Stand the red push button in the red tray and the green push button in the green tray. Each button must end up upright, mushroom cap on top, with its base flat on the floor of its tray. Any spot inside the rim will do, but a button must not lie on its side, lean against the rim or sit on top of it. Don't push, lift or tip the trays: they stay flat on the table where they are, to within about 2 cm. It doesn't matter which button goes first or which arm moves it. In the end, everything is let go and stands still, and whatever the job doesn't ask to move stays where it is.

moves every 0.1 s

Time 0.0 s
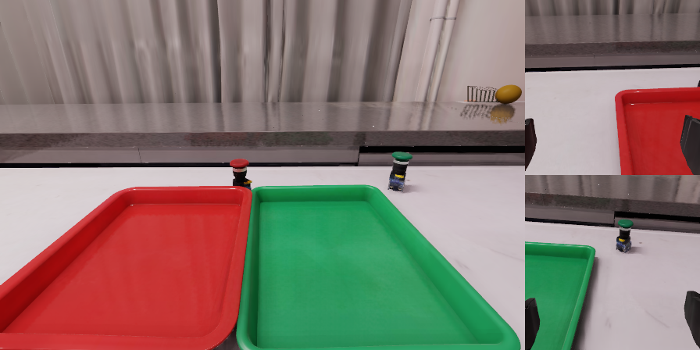C523 R566519294491523597599493511100 L426515294504517598600503495100

R501501502494501500500 L503502503493502500500
R501503504488501499500 L506503506487503501500
R502496510482502499500 L510497513480505501500
R503480516482503498500 L514483518479506501500
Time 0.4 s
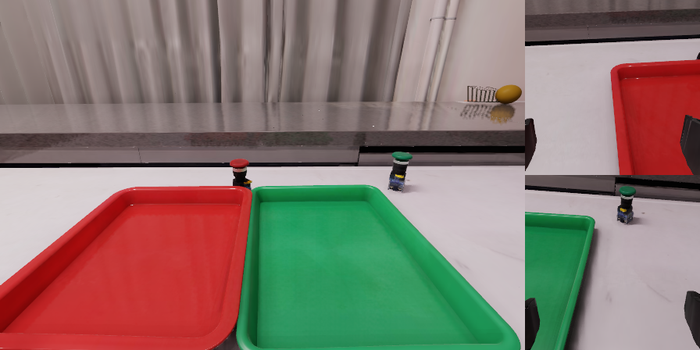C523 R566524295492541591599494511100 L428519295507535594600504492100

R502466527484504499500 L518470527481507501500
R502462534486504499500 L521467533483507501500
R501467531489503500500 L518472530487506501500
R501470533491503499500 L519475531489505500500
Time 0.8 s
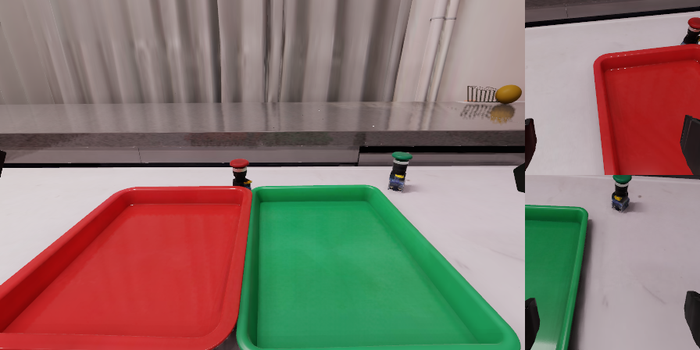C523 R566518304496558581600496508100 L433513303512553584599504484100

R501473535492502498500 L521478534489505501500
R501472540492502499500 L524477538488506501500
R501475531495501499500 L518479530492504500500
R501478532496501500500 L519482530493504500500
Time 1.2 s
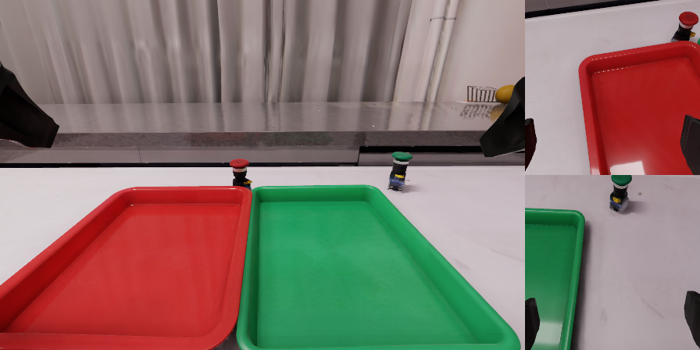C523 R566514314497567574600496508100 L439509313515564575597503478100

R502480535495502500500 L523485532493505500500
R502479540495502500500 L527484538492505500500
R502479532497502499500 L521485529495504500500
R503482532498501499500 L522487528495504500500
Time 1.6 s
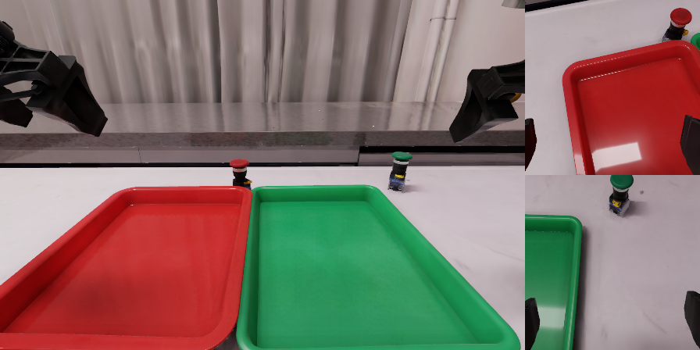C523 R566514325498574567600496507100 L445509324517572567596503473100

R503483534497501500500 L525489530495504500500
R503483540497502500500 L529489535494505500500
R503482531 L523488527497504499500
R503484530499501500500 L523490525497504499500
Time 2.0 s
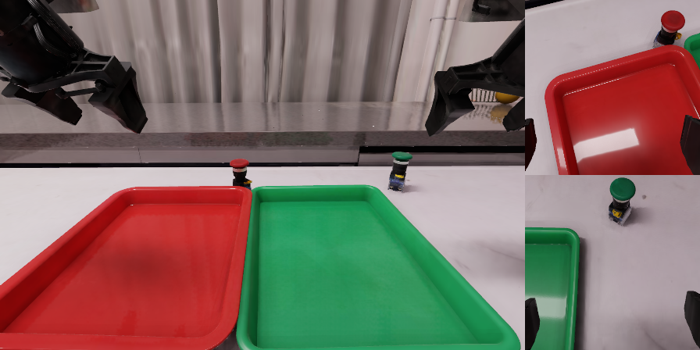C523 R566516336499579561600497506100 L452511334519578560595502468100

R504486533498501500500 L526491526496504500500
R505486538498502500500 L531492530496504500500
R504484529 L524489523497503499500
R504485528500501500500 L524491521498503499500
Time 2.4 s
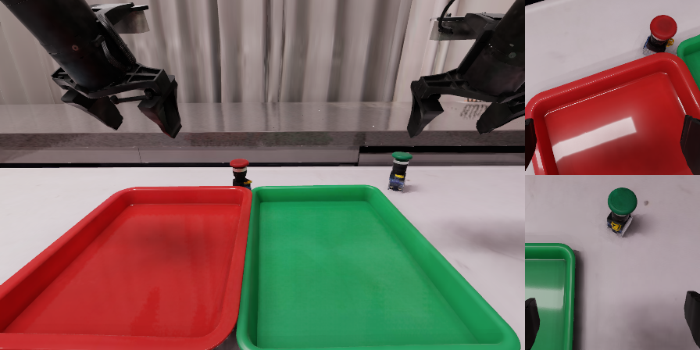C523 R566520346499583555600498505100 L460515343519583553593502464100

R505486531500501501500 L526492522498503499500
R505487536499501501500 L532494526497504499500
R504483526 L525490519498503499500
R505484525501501500500 L525491517498503499500
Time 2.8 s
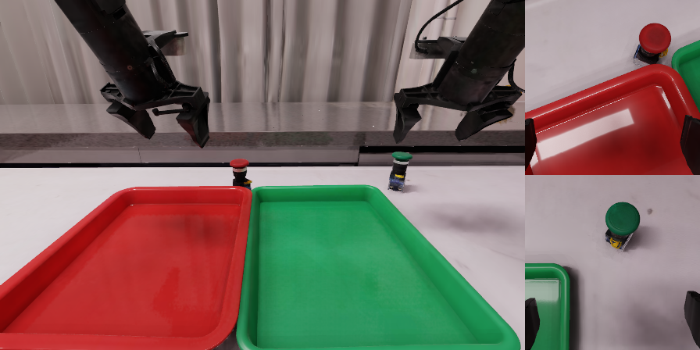C523 R567525356499586550600499504100 L468521351519586547592501460100

R505486528501501500500 L528492517499504499500
R506487532501501500500 L531493519499504499500
R505483524502501500500 L525488514499503498500
R505480520502501500500 L522486511500503498500
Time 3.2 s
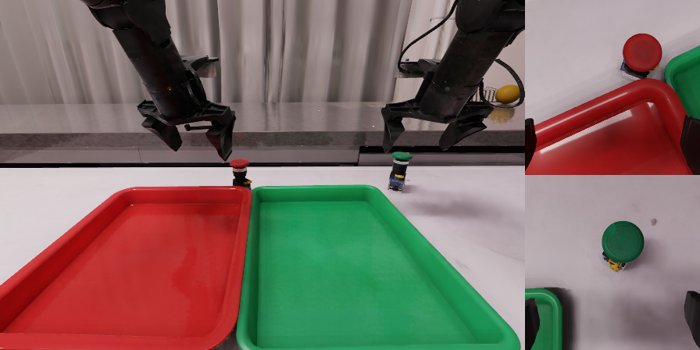C523 R567532365499589546600499503100 L475529357519589541590501456100

R505477517 L520482508501502497500
R505475516503501501500 L519481507501502497500
R505473513504501501500 L517479505501502497500
R504471511504500500500 L514476504502502497500
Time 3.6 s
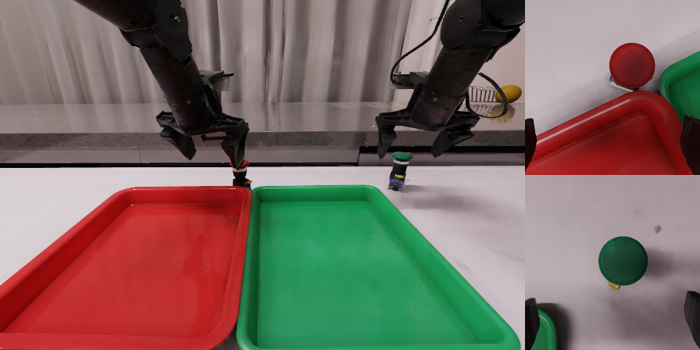C523 R568537370499590543600500503100 L480534360520590538589500454100

R504468509505500500500 L513473503502502497500
R504466508505500500500 L512471502502501497500
R504465508505500500500 L511470502503501497500
R504465508505500500500 L511470501503501497500
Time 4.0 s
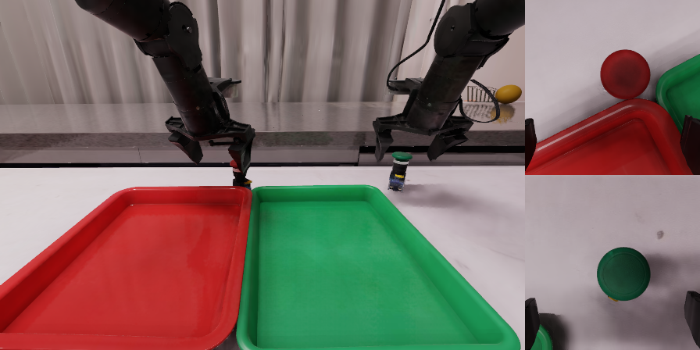C523 R568539372499591542600500503100 L482537361520591537588500453100

R504465508505500500500 L511470501503501497500
R504463505505500500500 L509468501503501497500
R504461503506500500500 L507465500503500497500
R504459502506500500500 L505463499503500497500
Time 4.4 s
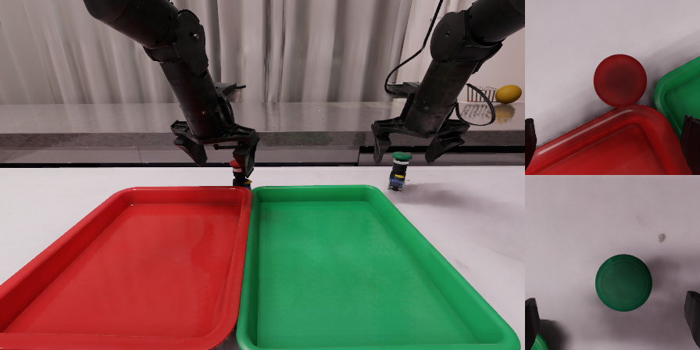C523 R568541374499591541600500503100 L484538362519591535588500452100

R503458502506500500500 L505463498504500497500
R503458502507500500500 L504463498504500496500
R503458502507500500500 L504463498504500496500
R503462501506500500500 L503466499504500497500
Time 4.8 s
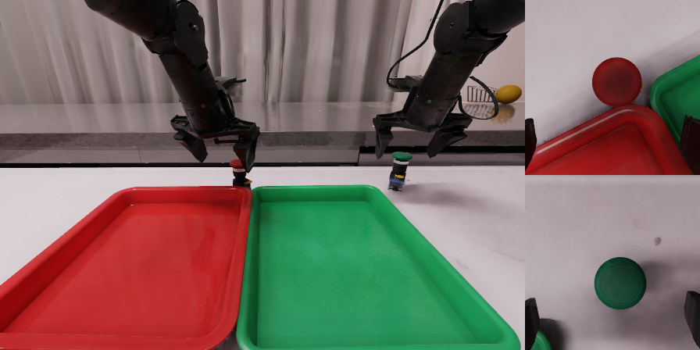C523 R569536374499591542600500503100 L484534362520591536588499452100

R502470501505500500500 L503473499503500497500
R501483500503500500500 L502485499
R500494500 L501496499
hold
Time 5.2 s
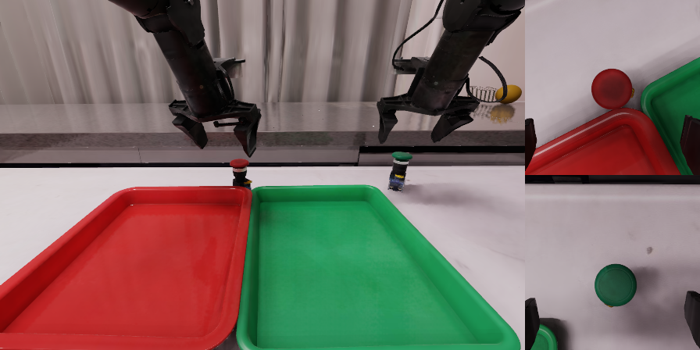C523 R569530374499589545600500503100 L485529362522590538588499452100

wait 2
R501510504 L505510508
R502517507500501500500 L508516514
R502520508 L509519516
R502522509 L509521514
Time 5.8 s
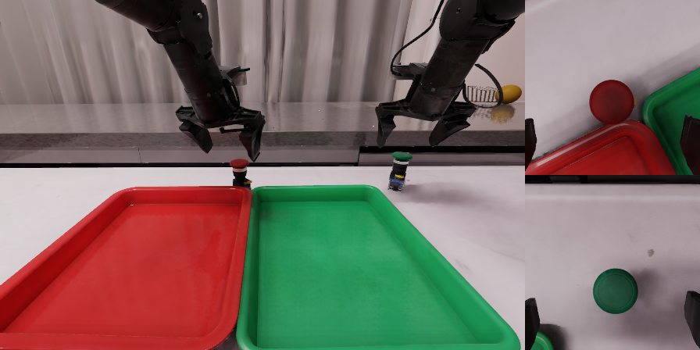C523 R569533376499589546600500503100 L487533365522590537588498452100

R502520509 L508518513
R502518508 L507514512
R501515507 L506511511
R501511507 L505509509
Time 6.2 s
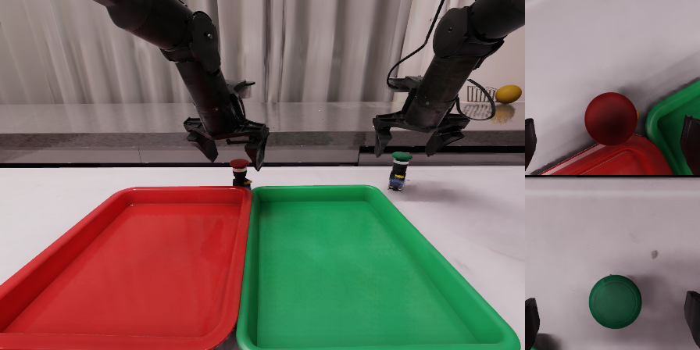C523 R569539377499589545600500502100 L488538367522591537588498452100

R501509507 L505508509
R501509507 L505507508
R501509507 L504507508
R501508507 L504506508
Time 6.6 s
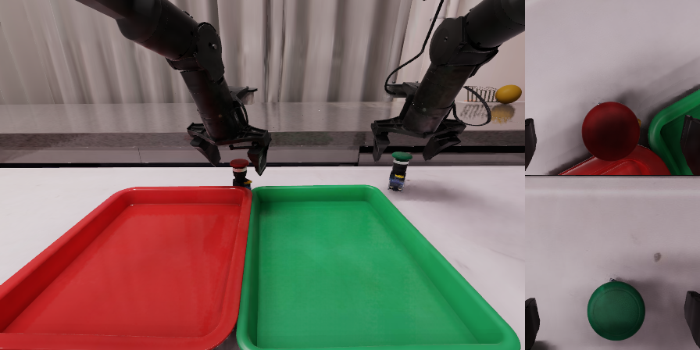C523 R569541378499590544600500502100 L489541369522591536588498452100

R501505506 L503504507
R501503505 L503501505
R501501504 L502499504
R501501503 L502498504
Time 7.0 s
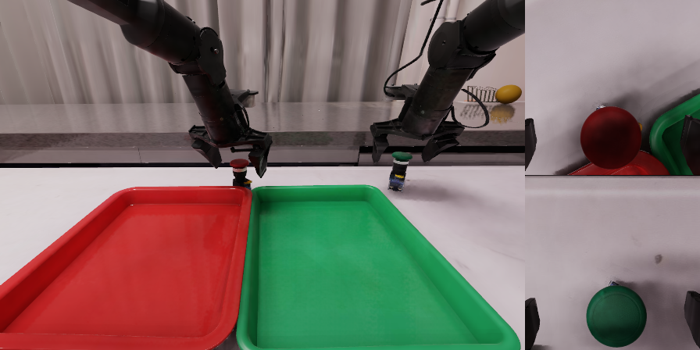C523 R569542379499590544600500502100 L489542369522591536588498452100

R501501503501501500460 L502499504502500500460
R501501503501501500460 L502499504502500500460
R501501503501501500460 L501499503502500500460
R501501502501501500460 L500500502502500500460
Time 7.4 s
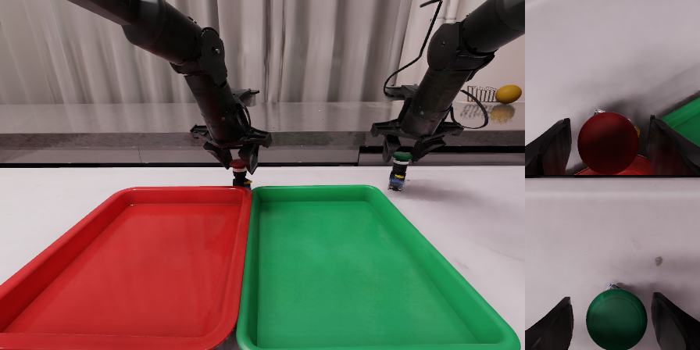C523 R569542379499589545600500502046 L490541370522590538588498452045

R501500501501501500471 L499500501501500500472
R500500500500500500488 L499501500500500501488
R500500499500500500489 L499501499500500501488
R501500499500500499489 L499501499500500501488
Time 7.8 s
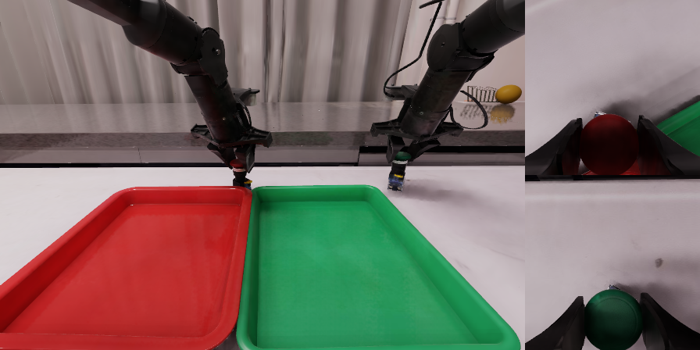C523 R569542380499589546600500501037 L490541371522590539588499452037

R500500499500500500489
hold
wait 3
R500482499 L499487501
R500464499500499500490 L500474503
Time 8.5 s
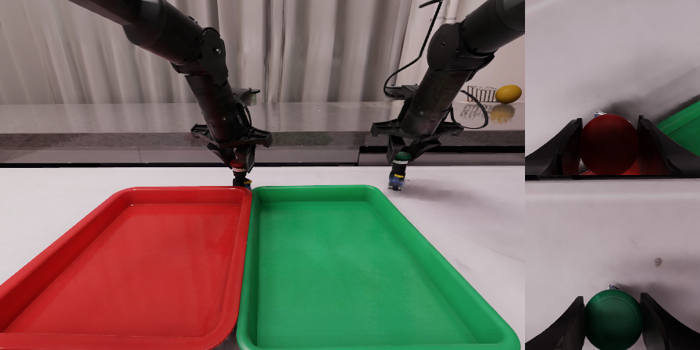C523 R570541379499589545600500501037 L490540370522590538588499452037

R490459491500496500490 L499463502
R480459483501492500490 L499456503
R474469480501491500490 L498460501500499499490
R467484474500490500490 L492469491
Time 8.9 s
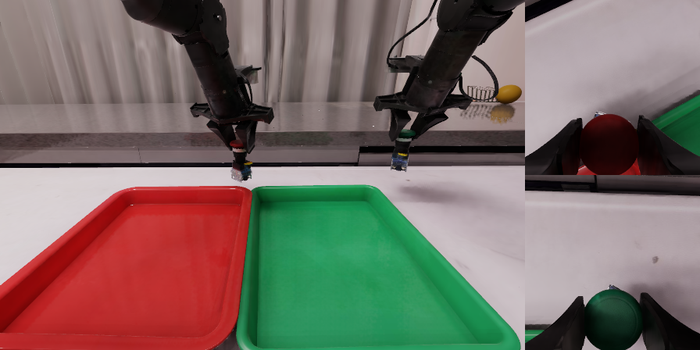C523 R566529375497588547600500507037 L491531371521590537588499452037

R464496471499490500490 L486478481
R463501470499490500490 L482484476
R462501472500490500490 L481490476
R462500472500490500490 L481495476502499499490
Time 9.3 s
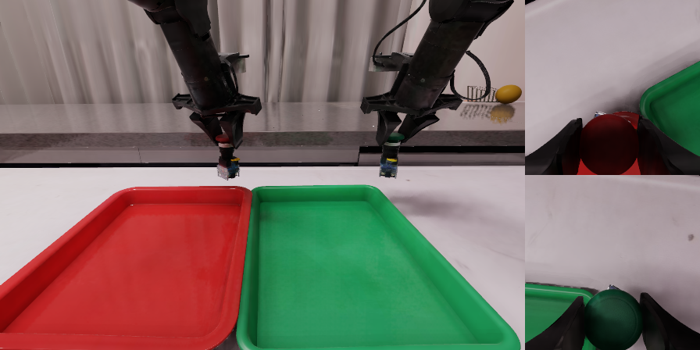C523 R555529365493589545599499517037 L485527362521591537588499453037

R463500472500490500490 L482498476502499498490
R463501472500491500490 L482501476502498498490
R463503472500491500490 L482502477
R464504472500491501490 L483503477
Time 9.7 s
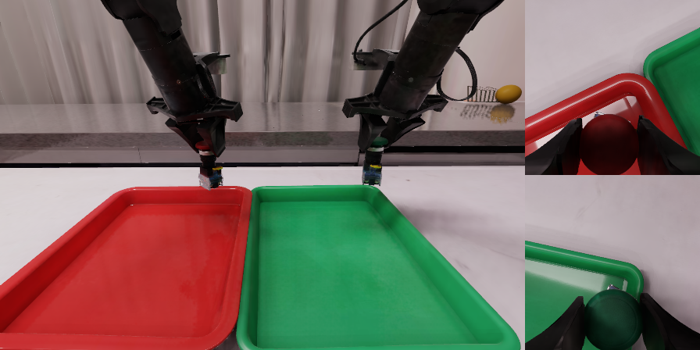C523 R543528355488589544596500527037 L479527352521590538588499453037

R466508473500491500490 L485511480
R467513474500491500490 L487518483
R469515476500492500490 L489522487
R479513485500494499490 L493516493
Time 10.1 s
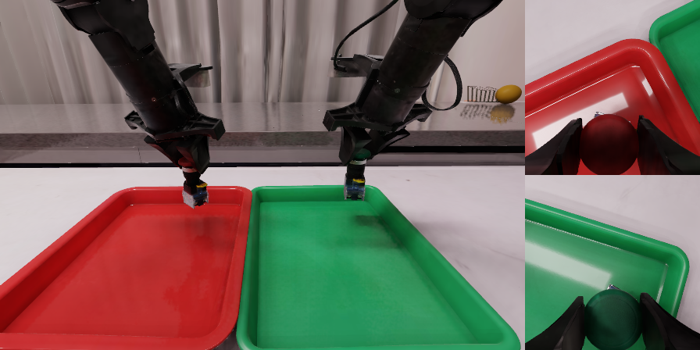C523 R533531346483588543593500536037 L474532345521590539589500453037

R488517493500497499490 L497515499
R494521498 L500516502
R496523499 L501517503
R496524499 L501518503
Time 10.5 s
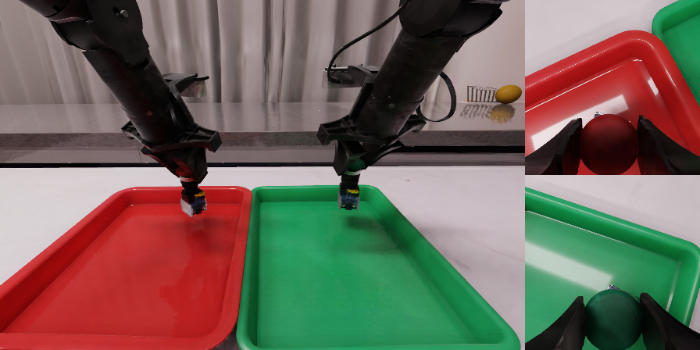C523 R531534345483588545593499537037 L473535344522589540588500453037

R496523499 L501517503
R496521499 L501517502
R497520499 L500517502
R497519499 L500517502
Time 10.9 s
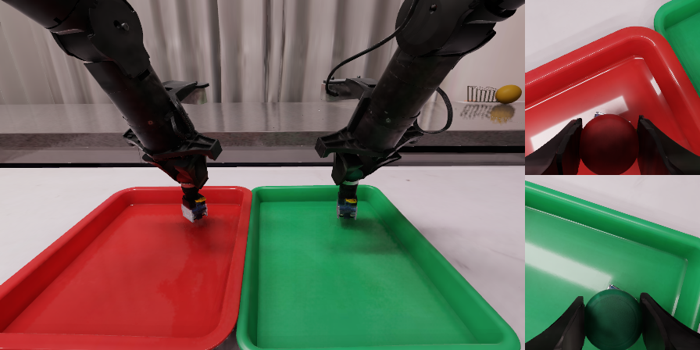C523 R531538344483588545593499537037 L473537344522589540588500453037

R497519499 L500517502
R497518499498499499490 L500516502
R497516499498499499490 L500514503
R497513499497499499490 L501511503
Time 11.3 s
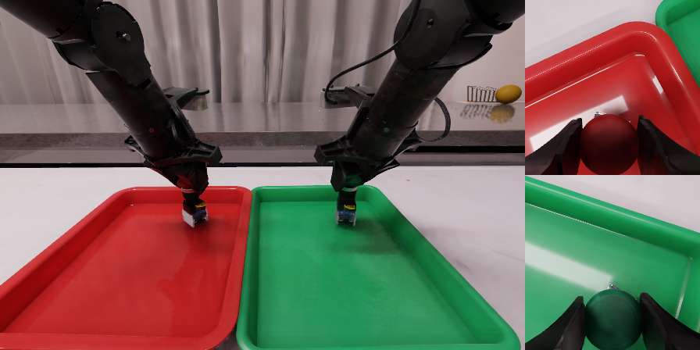C523 R531540344483588545593499537037 L473539344522589540588499453037

R497511499497499499490 L500510503
R498510499 L500509502
R497510499 L500509502
R497510499 L500509502
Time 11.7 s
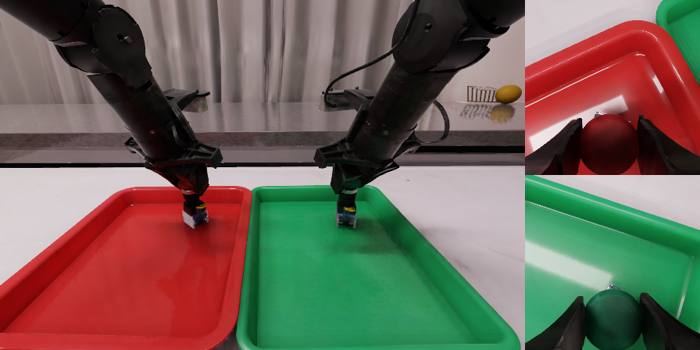C523 R531541344483588544593499537037 L473540344522589540588499453037

R498507500 L500508502
R498505500 L500504502
R499505499 L500504501
R500505498 L500504501
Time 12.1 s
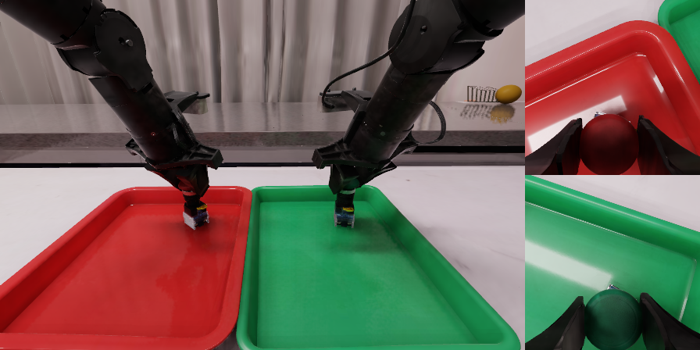C523 R530541345483588544593499538037 L473540345522589540589499454037

R500504498 L500504501
R500504498 L500503500
R500504498 L500503500
R501504498 L500503499
R501504498 L500503499
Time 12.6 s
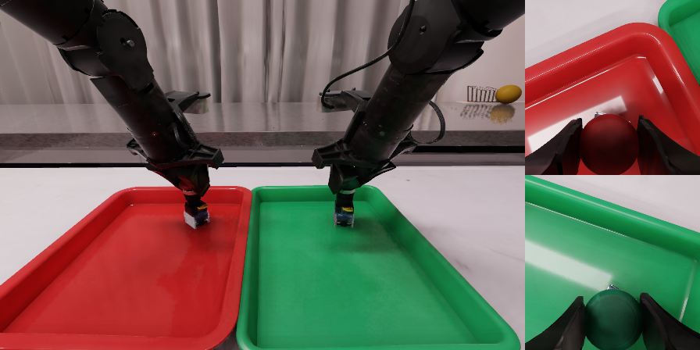C523 R530541345483588544593499538037 L473540345522589540589498454037

R500504498499500499530 L499503499499499501529
R501504498499500499530 L499503499499499501529
R501502498499500500520 L499502499499499501520
R502496499 L500496499
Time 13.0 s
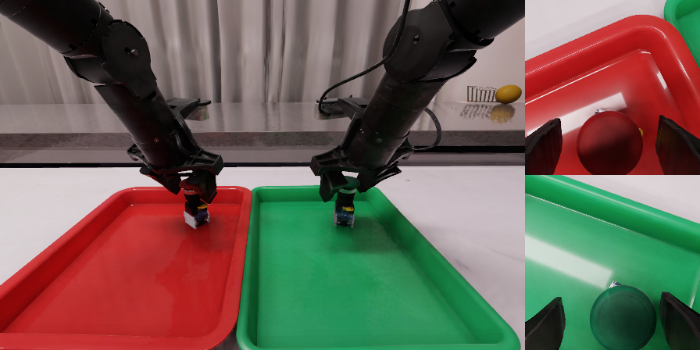C523 R530544344483589542592499538065 L473543345521590539589498455065

R501495499 L500495499
R501496500 L500495499
R501496500 L500495500
R502480497 L498480496
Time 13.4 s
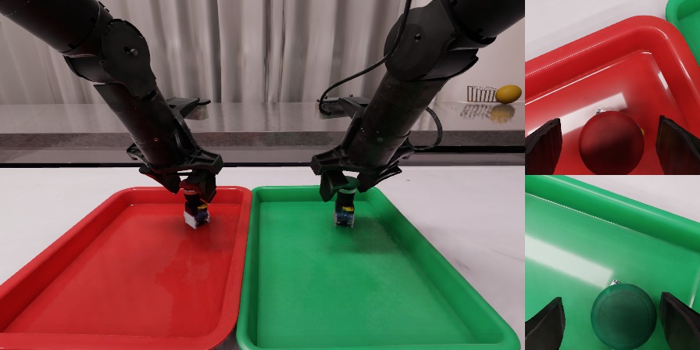C523 R530543344483589542592499538065 L473542345521590539590499455065

R504464493 L497464492
R505449490 L495449489
R504441490 L495441488
R503458494 L496460492
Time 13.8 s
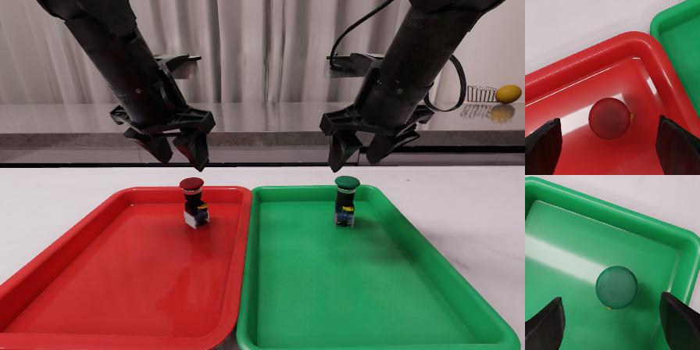C523 R531528340483589543592499538065 L472526342521589540590499455065

R501479498 L497481495
R500494501 L499497498
R499499502
R499498503
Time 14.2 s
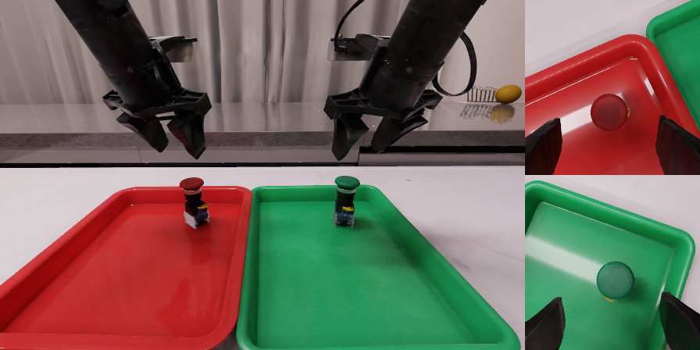C523 R532525339483589542592499538065 L471523341521589540590499455065

R499498504
R499498503
R499500502
hold
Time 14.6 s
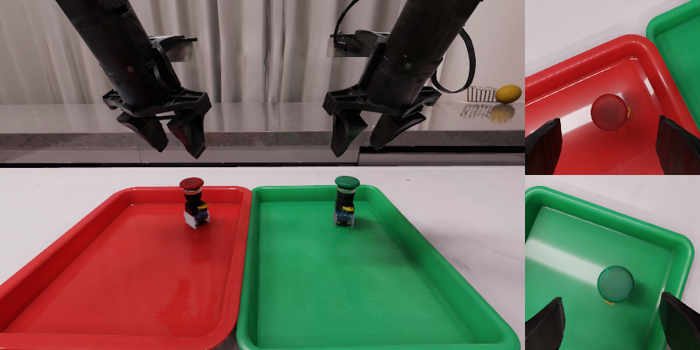C523 R531524340483589543592499539065 L471523341521589540590499455065

hold
hold
hold
hold
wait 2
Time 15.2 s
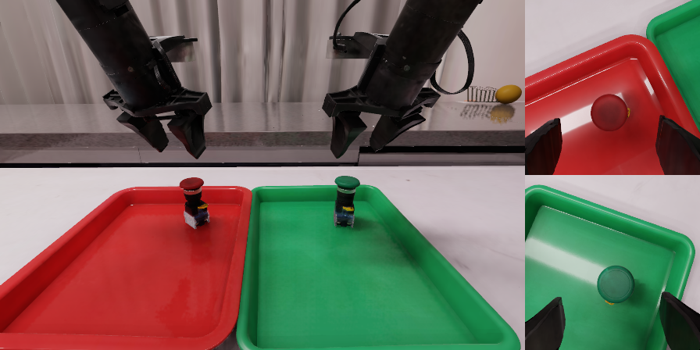C523 R531525340483589543592499539065 L471523341521589539590499455065

hold
hold
hold
hold
